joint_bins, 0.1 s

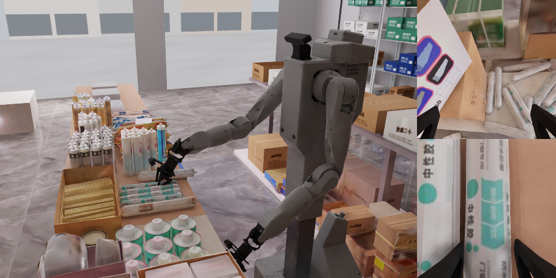R joints -46 0 34 49 -59 -46 -45, 833 -19 33, 55 -4 -84, -8 -100 0, 49. L joints 3 5 0 -54 -3 7 -3, 592 302 -298, 77 12 -63, 1 -99 -17, 89. Torso joints -107. Base. Camera 1144 1633 874, -31 -89 -34, -95 33 0

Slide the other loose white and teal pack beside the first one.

131 127 127 137 128 128 124 139 128 128 128 128 128 128 128 253 128 128 128 128
